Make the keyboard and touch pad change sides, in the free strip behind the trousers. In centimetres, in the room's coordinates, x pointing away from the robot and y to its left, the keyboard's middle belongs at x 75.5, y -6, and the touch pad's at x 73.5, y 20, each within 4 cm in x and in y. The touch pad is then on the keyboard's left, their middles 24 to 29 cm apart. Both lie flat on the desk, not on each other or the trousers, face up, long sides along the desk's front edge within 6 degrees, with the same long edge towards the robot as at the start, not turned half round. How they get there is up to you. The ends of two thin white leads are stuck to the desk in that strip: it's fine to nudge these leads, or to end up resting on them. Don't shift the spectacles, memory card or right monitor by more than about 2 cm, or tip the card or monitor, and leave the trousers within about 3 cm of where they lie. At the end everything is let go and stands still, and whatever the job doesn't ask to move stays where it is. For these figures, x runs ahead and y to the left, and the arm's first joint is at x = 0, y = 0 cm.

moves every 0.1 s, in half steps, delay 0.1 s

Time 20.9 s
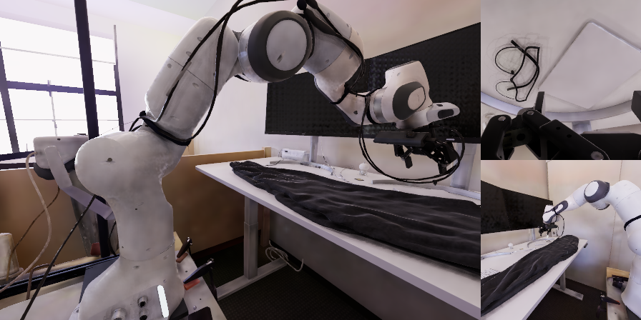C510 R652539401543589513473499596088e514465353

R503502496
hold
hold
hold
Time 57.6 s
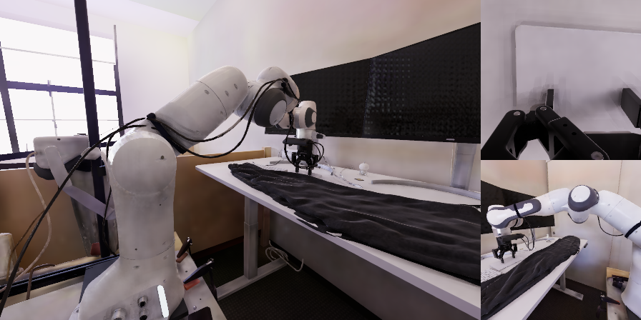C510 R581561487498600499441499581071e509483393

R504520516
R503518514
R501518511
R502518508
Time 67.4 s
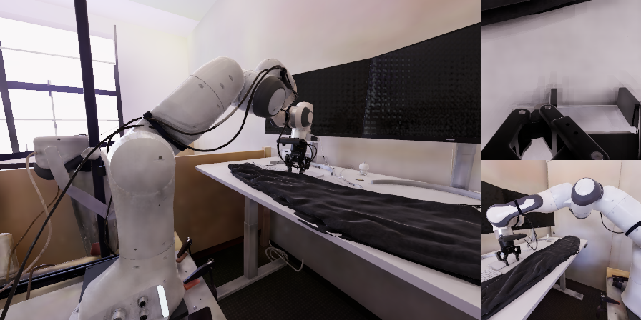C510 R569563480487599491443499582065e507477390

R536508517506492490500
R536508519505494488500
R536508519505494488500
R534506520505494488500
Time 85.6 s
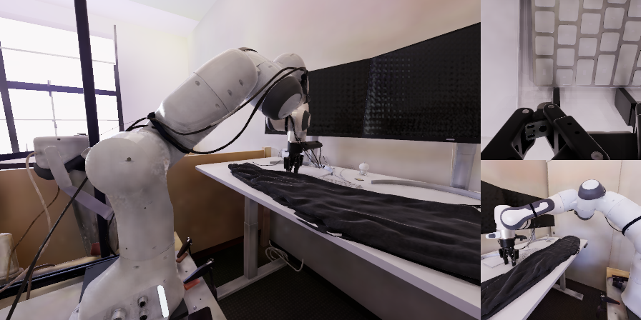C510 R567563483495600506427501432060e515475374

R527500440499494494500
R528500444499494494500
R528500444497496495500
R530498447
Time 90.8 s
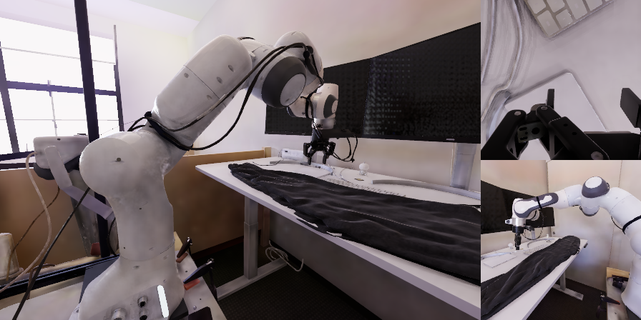C510 R592546475501597523400502495072e514470368

R502500599529602495505
R500498596528602489509
R500494591525600487505
R500494580520588482507
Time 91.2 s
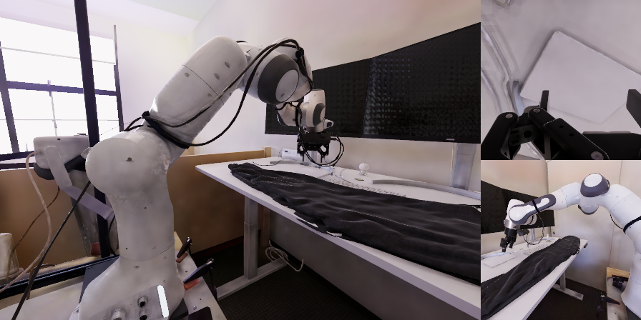C510 R592546490517593534412499547082e511468373

R500492571516576482500
R501496552510556485500
R504498537507540487500
R509500525503522489500
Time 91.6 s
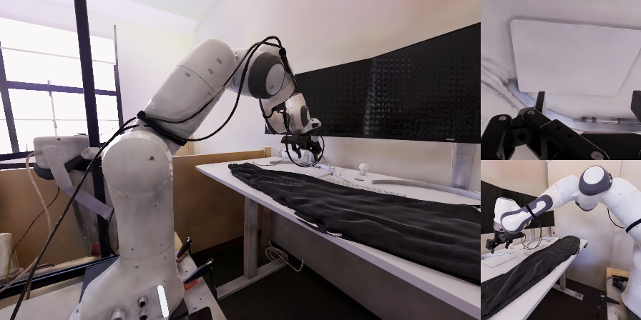C510 R591545499535589531436499577087e504466382

R511502517502510492500
R510504515501502493500
R508506514
R504508516
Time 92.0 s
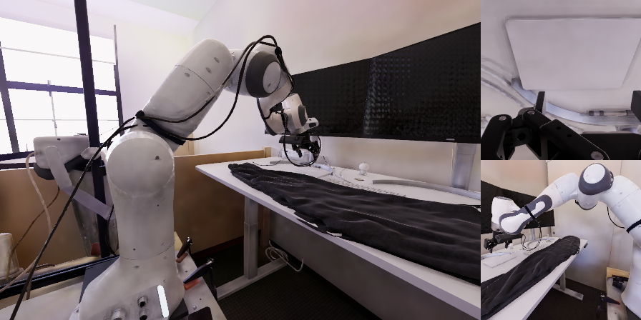C510 R592544500539587529442498581087e503466384

R501508518
R501510518
R501510515
R504510511
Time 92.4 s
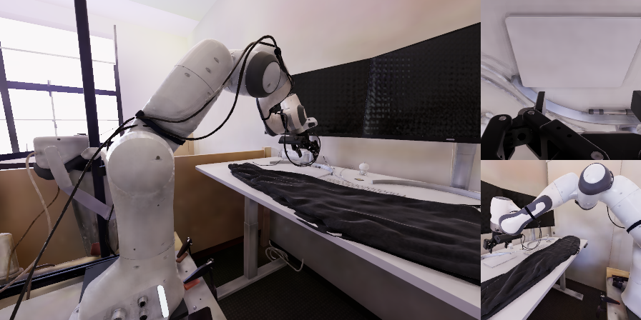C510 R592544500540587529441500581087e503466384

R507508508
R506506506
R505502504
hold
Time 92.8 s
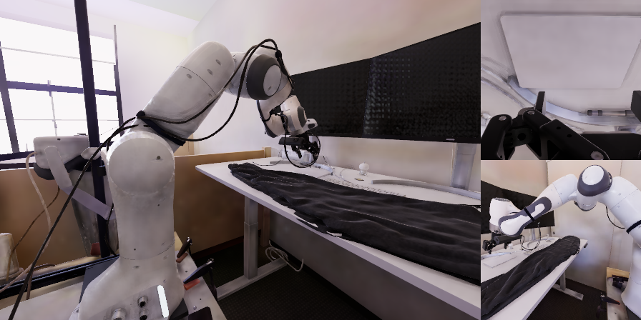C510 R592545501541587529441500581087e503467385

hold
hold
hold
hold
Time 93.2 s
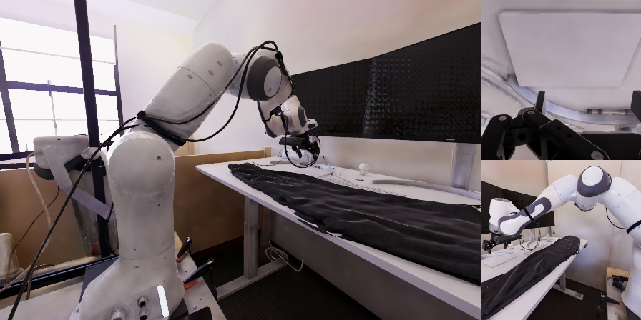C510 R592545502541586529441500581087e504468385

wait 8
R505502502
R513504507501500497500
R537508521503500494500
R559514536508500489500
R591526558514500483491
R611536574516500480491
R607544576517500482490
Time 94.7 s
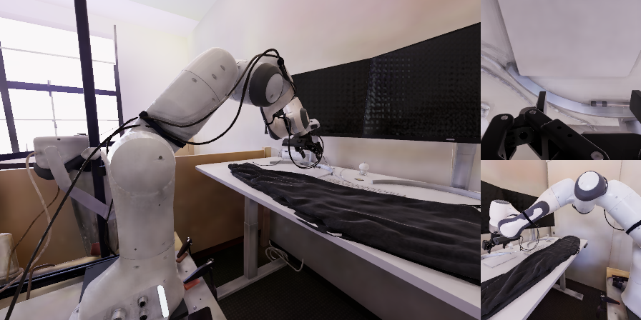C510 R599546505545584532441501581082e506473388

R596546571516500482500
R568544554511500487500
R546540539509500491500
R528538526505500493500
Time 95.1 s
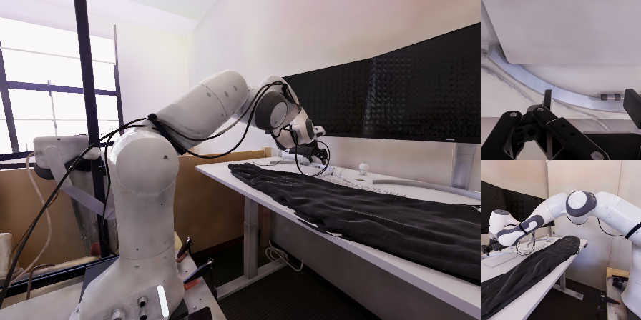C510 R610553512550579536441500581075e510487394

R519540519503500494500
R516534512503500494500
R513530511
R512522509
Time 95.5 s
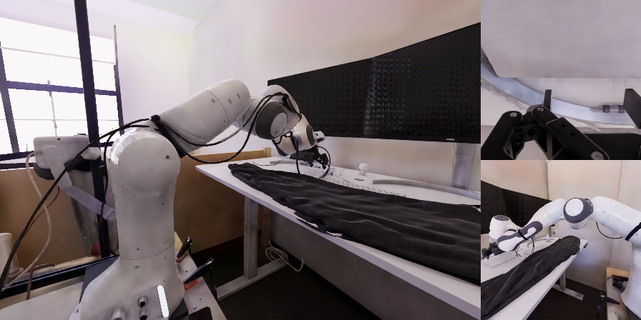C510 R612559514550578537441501580075e511493397

R511518508
R511512508
R511510508
R507504505
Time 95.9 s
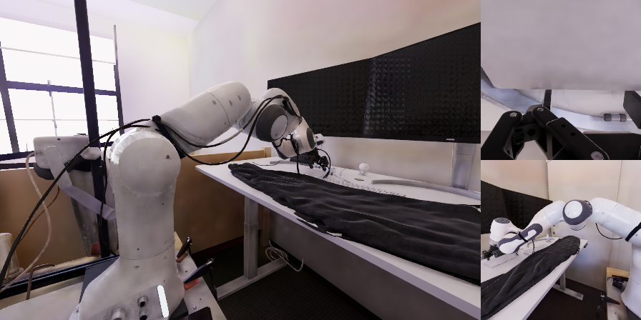C510 R612562514551578537440501580075e511494397

R504500503
R494500497503502501500
R484502491
R472502486498494508500
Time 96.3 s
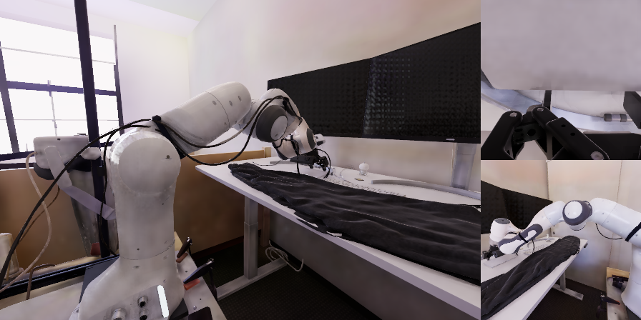C510 R612562514551578537440501580075e511494397

R462502480493488513500
R455502472487486518500
R452502462483488523500
R451504456479494525500
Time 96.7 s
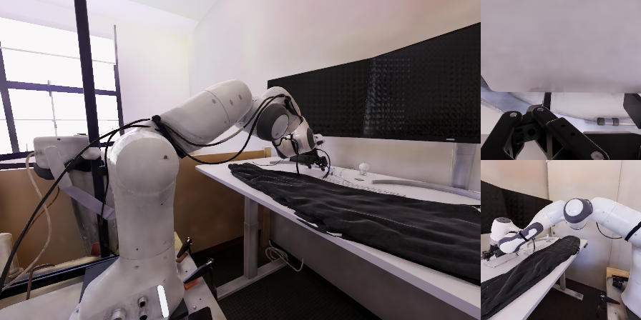C510 R609562513547580538436500577075e512493395

R449504453479498525500
R452504449480504527500
R453504448482508526500
R457504446482512526500
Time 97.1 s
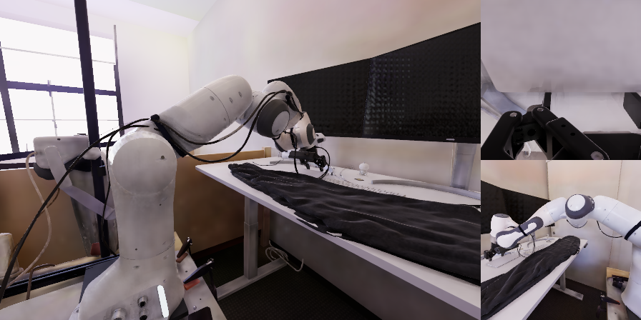C510 R605563509538587531436501577075e512489394

R457504446482514526500
R456504449484514525500
R455502451485516526500
R456502456487514523500
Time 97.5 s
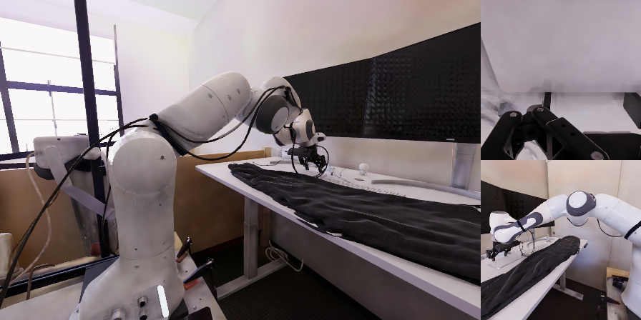C510 R601563503531593521441502580075e511487393

R456502458489512522500
R462502468492510518500
R467500473494508515500
R471500477495508512500
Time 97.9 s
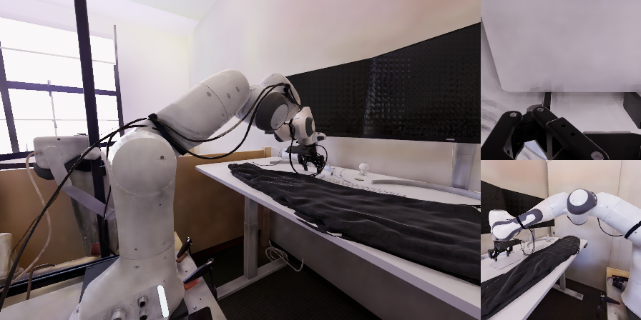C510 R598563499526595516443502582075e511485393

R474500482497506511500
R477500483499506510500
R478500485498506508500
R479500486498504508500
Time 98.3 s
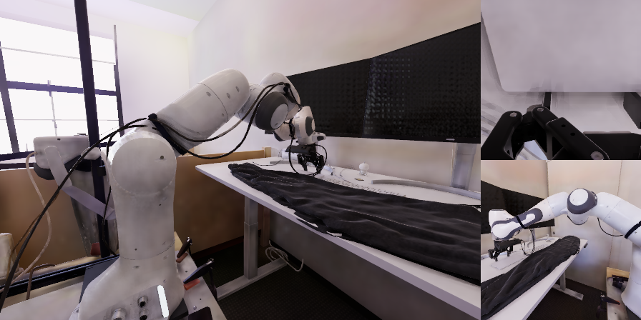C510 R597564498524596515444501583075e510485393

R479500486499504507500
R482500487499504507500
R487500489
R493498492
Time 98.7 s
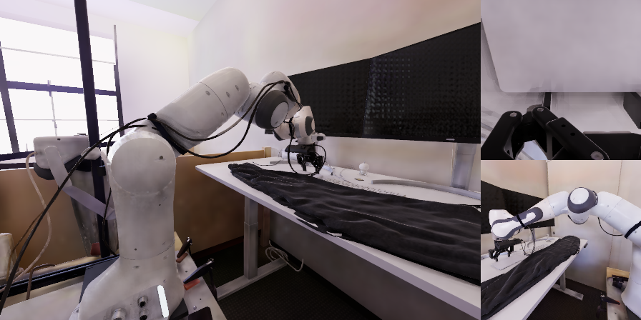C510 R595564497522597514445500584075e510484392

R498498496
hold
hold
R502500504
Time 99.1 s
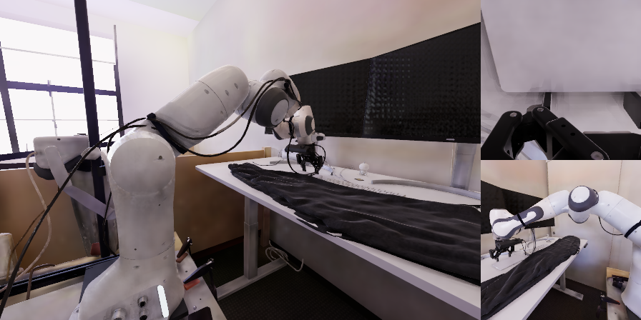C510 R594564496521597513446500584075e510483391

R502500504
R502500504
R502500504
R502500504
R502500504
R502500504
R502500504
R502500504
R502500504
R504500503
R504500503
R504500503
R504490503
R504480503
R502450499
R496424493
R481394469
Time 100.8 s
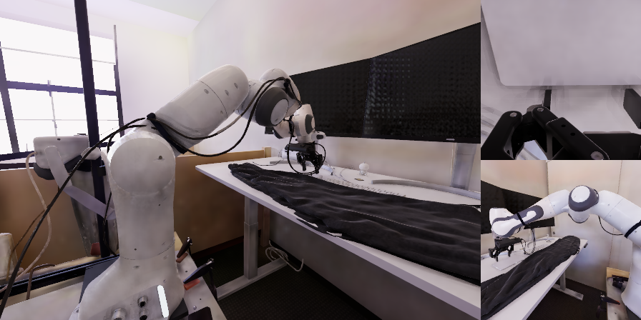C510 R594561497522597514446499584075e510481391

R466374446497500499500
R447372415497498499500
R430378388496498497500
R417390368496498497506
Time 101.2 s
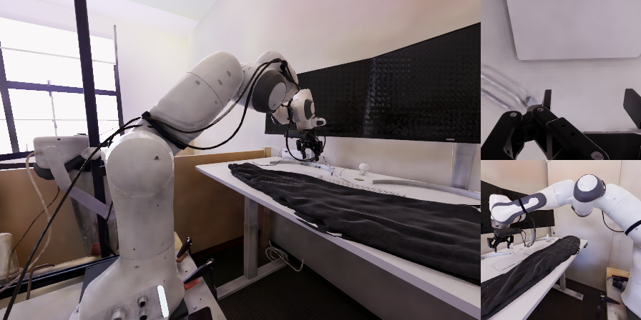C510 R592543494523596517447497585075e506471385

R411400357495498496506
R409406354496496493507
R409410354495496491500
R412412354495498491505
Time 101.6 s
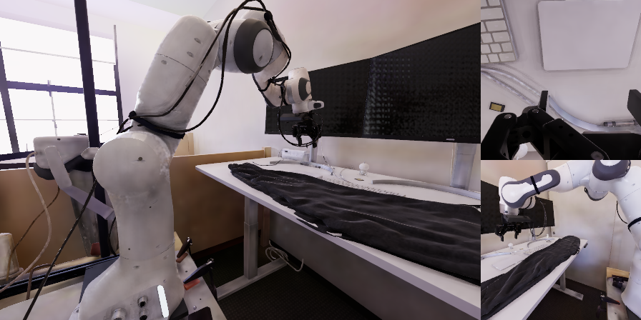C510 R581525478522596518447496585083e493453372

R416412359497498490500
R428422375497498490500
R438432390498498488500
R456452415497498490500
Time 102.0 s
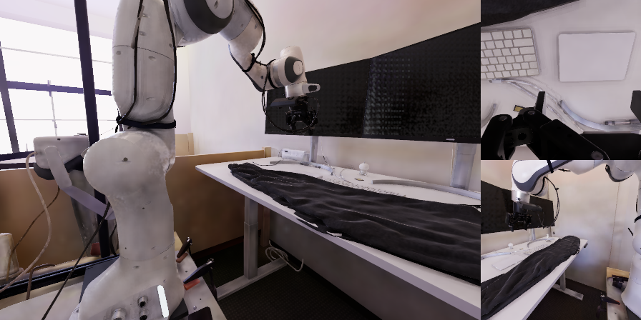C510 R570511462523596518447497585087e473441363

R469468435498498492500
R485484456499498494500
R495494471
R503500480
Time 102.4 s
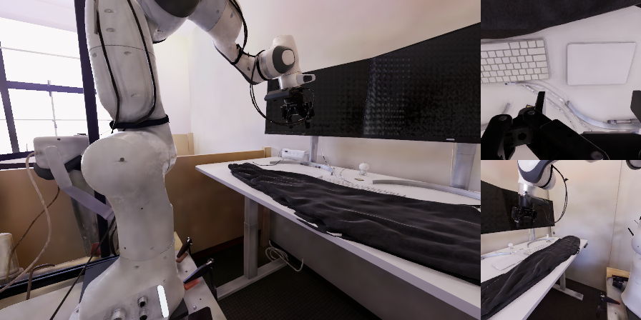C510 R564506454526595517447499585087e460437361

R507500487
R509498491
R508496493
R504496495
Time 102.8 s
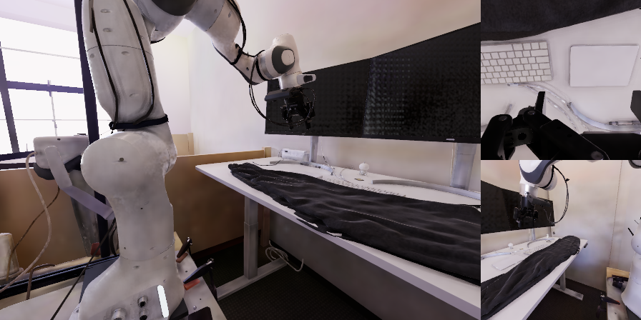C510 R565506453526595517447499585087e458437361

hold
hold
hold
hold
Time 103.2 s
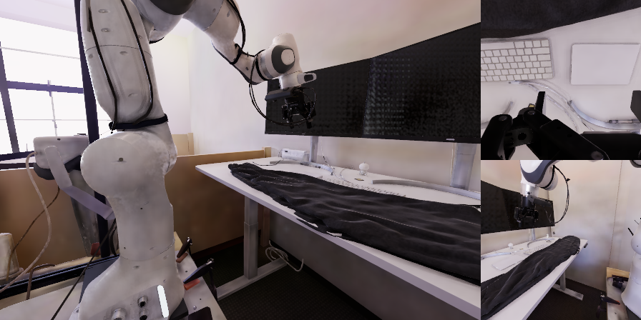C510 R565506452527595518446500584087e457437361

hold
hold
hold
hold
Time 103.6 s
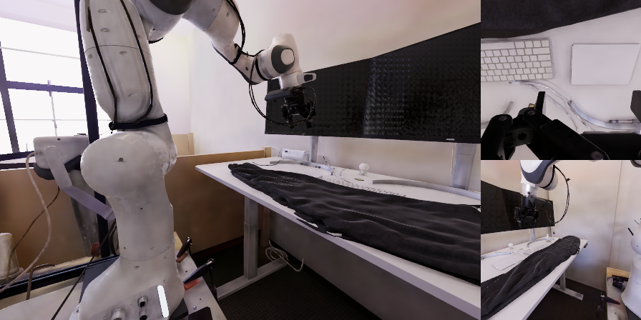C510 R565506452527595518446500584087e457437360

hold
hold
hold
hold
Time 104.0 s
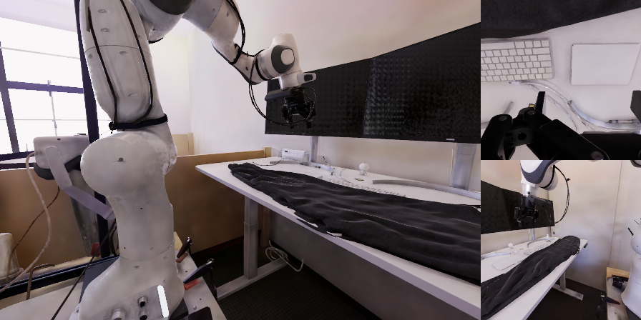C510 R565506452527595518446500584087e457437360

hold
hold
hold
hold
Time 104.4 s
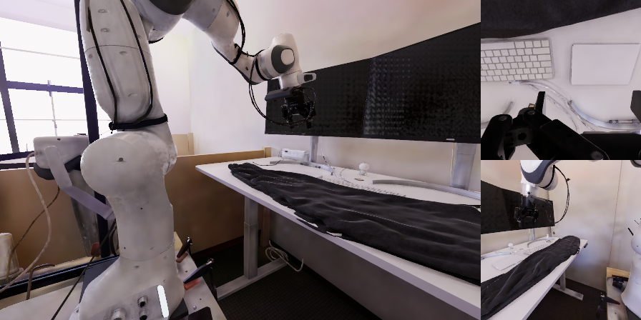C510 R565506452527595518446500584087e457437360

done
